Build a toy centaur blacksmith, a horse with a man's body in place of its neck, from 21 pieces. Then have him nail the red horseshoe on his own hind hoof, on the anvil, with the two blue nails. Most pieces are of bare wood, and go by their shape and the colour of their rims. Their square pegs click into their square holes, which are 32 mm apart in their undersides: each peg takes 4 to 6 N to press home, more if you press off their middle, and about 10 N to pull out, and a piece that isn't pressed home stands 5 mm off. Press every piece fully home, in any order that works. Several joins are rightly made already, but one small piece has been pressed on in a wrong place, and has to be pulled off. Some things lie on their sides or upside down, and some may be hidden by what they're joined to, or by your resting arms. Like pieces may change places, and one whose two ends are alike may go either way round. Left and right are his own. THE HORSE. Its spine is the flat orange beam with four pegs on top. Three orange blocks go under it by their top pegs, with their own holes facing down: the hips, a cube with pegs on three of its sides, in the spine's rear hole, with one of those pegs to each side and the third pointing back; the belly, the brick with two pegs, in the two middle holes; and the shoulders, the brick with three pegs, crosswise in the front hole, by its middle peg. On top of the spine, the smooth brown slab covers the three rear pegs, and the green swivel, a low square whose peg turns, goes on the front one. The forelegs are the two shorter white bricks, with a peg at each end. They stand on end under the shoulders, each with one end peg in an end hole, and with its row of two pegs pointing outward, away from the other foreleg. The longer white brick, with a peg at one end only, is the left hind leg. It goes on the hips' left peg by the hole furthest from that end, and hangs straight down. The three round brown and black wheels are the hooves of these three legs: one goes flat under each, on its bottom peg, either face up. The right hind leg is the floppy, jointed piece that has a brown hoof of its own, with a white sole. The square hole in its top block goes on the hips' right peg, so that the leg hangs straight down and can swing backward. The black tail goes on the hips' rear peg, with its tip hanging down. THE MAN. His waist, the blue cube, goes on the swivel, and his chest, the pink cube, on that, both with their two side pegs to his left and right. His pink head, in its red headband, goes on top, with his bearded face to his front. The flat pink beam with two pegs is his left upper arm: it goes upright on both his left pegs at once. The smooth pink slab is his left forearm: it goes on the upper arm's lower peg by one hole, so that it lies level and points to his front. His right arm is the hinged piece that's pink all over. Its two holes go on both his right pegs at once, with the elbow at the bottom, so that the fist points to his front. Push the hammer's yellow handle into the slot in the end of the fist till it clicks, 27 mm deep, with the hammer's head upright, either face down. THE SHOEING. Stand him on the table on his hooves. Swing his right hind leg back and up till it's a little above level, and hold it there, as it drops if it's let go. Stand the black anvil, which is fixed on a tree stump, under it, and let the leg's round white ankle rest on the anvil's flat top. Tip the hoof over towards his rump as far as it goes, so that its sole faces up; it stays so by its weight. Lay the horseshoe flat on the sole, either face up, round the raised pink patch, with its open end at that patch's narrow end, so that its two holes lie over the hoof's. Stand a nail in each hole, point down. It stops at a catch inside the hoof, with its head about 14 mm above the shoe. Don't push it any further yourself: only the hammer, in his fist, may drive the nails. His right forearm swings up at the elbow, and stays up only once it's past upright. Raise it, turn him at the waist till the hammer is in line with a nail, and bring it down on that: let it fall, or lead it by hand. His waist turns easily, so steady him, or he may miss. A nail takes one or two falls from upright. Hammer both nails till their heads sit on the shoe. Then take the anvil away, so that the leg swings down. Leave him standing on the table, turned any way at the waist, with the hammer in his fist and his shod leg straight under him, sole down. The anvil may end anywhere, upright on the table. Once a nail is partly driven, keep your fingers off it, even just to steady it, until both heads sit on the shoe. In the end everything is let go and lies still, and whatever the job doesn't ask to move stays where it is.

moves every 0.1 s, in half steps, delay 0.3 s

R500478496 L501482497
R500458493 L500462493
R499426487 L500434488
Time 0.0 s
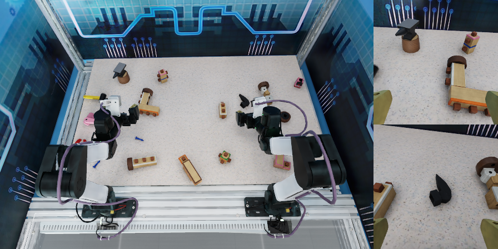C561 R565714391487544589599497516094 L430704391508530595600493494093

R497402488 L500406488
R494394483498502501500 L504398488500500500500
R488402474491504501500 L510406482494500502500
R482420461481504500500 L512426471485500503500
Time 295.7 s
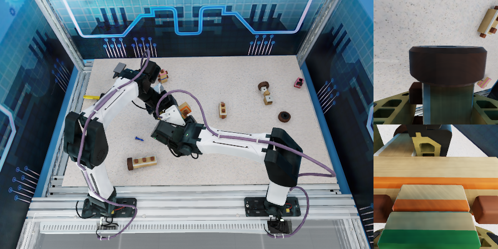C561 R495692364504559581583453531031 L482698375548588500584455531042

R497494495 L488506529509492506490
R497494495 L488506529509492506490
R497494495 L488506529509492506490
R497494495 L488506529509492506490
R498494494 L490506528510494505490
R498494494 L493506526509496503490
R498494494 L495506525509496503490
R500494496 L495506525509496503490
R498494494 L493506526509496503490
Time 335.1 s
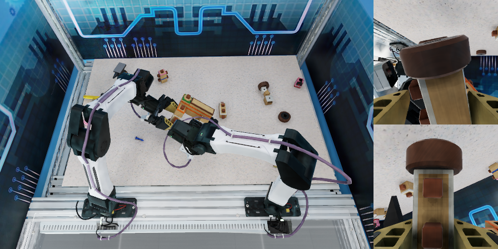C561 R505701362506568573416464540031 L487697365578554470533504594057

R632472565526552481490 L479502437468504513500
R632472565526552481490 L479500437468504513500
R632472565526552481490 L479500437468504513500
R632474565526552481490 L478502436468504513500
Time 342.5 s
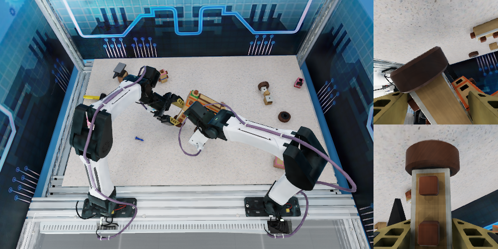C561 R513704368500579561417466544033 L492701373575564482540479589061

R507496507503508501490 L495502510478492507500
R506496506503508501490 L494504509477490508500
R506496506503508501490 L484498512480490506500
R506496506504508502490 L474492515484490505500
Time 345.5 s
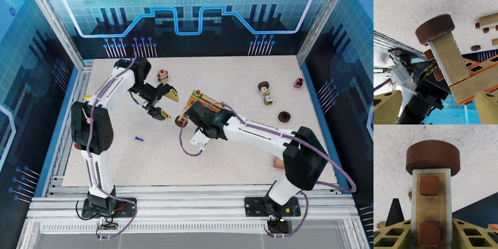C561 R514705368501580560417468545033 L485690373575560473539494592072

R499492506506506501490 L494514509502498506500
R500492507506506501490 L494514509502498506500
R500494507506504501490 L494514509502498506500
R500494507506504501490 L497522509510504508477
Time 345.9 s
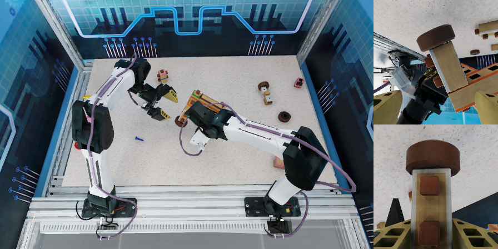C561 R514705368501580560417468545033 L484692374574561472538496593072

R500492507506504501490 L500530512515508509477
R499494506506504501490 L505536511525514510489
R499492506506504501490 L509542511533520510500
R500492507506504501490 L512548511538526511500
R500494507506504501490 L519548511545532511500
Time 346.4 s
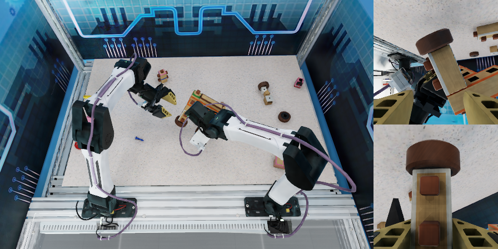C561 R514705368501580560417467545033 L484693375573563474538494592050

R525494517506514501490 L522548512548534512500
R552494529506522501490 L521552515551536513500
R577494539506530501490 L518546517548532512500
R587490539506532501490 L516540518545530511500
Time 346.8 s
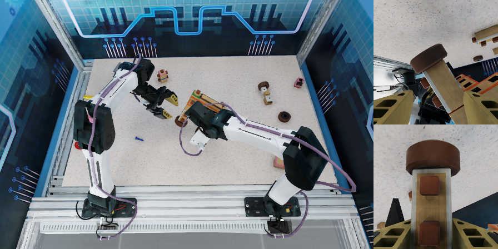C561 R514705368502580560417467546032 L485698376568570477548483586050

R583484537507532503490 L515534519541528509500
R580480536508530505490 L515530519541526509500
R582480535509530503490 L516530518541526509500
R584484534507532503490 L516530518540526510500
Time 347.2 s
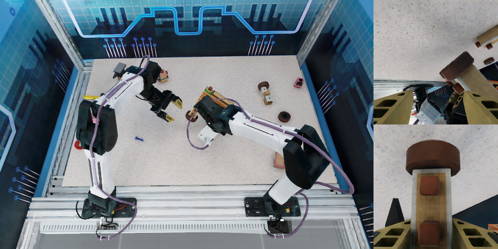C561 R526707374511581558423470557032 L488704377561577481560471574050

R557484525508522502490 L514518517533520507500
R555482527507524503490 L515514519535522506500
R562482529508526505490 L514518517535522506500
R575482535508530505490 L516520518539524508500
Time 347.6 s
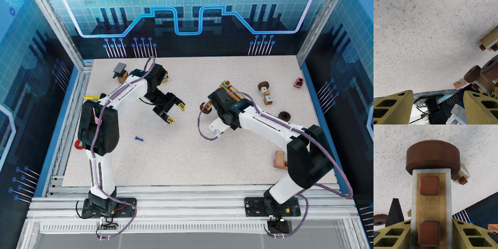C561 R540707380519581556433469568032 L489708377557581485568464563050

R574480541508538509490 L522522519544530510500
R559478543508542516490 L525520524550532511500
R524474541509542525490 L527518528555536512500
R500474540508542531490 L527518530556536514500
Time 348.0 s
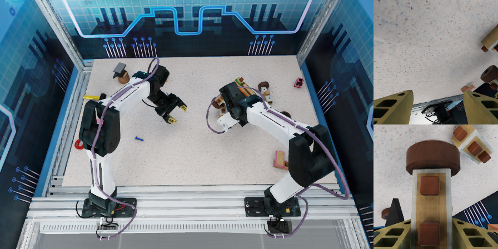C561 R552707384526581553443469576032 L490711378553584489575459553050

R481480529507542536490 L527514535558536513500
R473484524506542539490 L528512537560536512500
R472486520504542540490 L528510537561536513500
R474486519504544540490 L529504538561536513500
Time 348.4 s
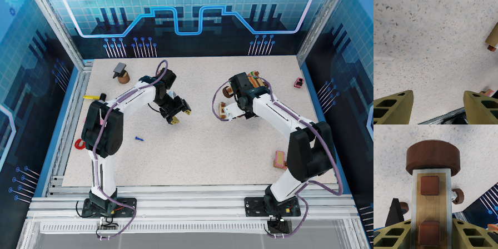C561 R558703390530581550463461584032 L494715379548588497584456533050

R474486522504544540490 L532496539562536512500
R474484522503544541490 L533492541562534512500
R474484522503544541490 L533490541564534514500
R474484522503544541490 L536482541564534514500
